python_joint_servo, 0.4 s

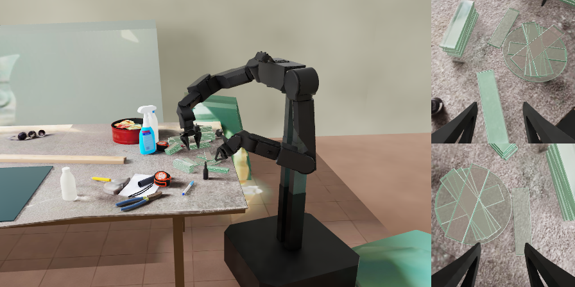R joints -58 48 81 -83 -42 59 33, 384 -202 69, -9 40 -91, 98 17 -2, 53. L joints -4 -6 -28 112 10 -22 -64, 302 -17 71, 43 -53 -73, -78 -63 -1, 53. Camera 927 1698 809, -31 -89 -34, -94 33 0
right.servo_j([-1.008, 0.834, 1.413, -1.446, -0.736, 1.029, 0.581])
right.gripper.move(0.053)
left.servo_j([-0.061, -0.099, -0.489, 1.962, 0.169, -0.381, -1.122])
left.gripper.move(0.053)

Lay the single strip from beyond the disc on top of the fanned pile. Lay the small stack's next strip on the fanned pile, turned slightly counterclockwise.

right.servo_j([-1.035, 0.786, 1.398, -1.380, -0.691, 1.072, 0.600])
right.gripper.move(0.054)
left.servo_j([-0.124, -0.065, -0.467, 2.008, 0.080, -0.300, -1.088])
left.gripper.move(0.054)
